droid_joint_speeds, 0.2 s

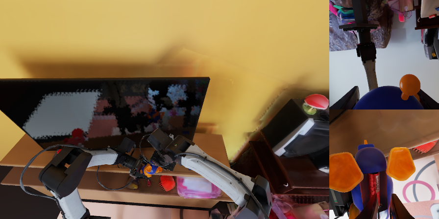R joints 53 96 90 -63 2 74, 236 -8 193, 23 26 -94, -33 -89 -32, 14. L joints -23 104 47 -11 77 -106, 217 39 102, -31 -93 -22, 94 -33 10, 54. Camera -57 -34 836, 70 3 -71, 6 -100 2

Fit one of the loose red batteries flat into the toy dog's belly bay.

[0.00, 0.00, 0.00, 0.00, 0.00, 0.00, 0.85, 0.01, -0.01, -0.03, 0.11, -0.01, -0.10, 0.86]
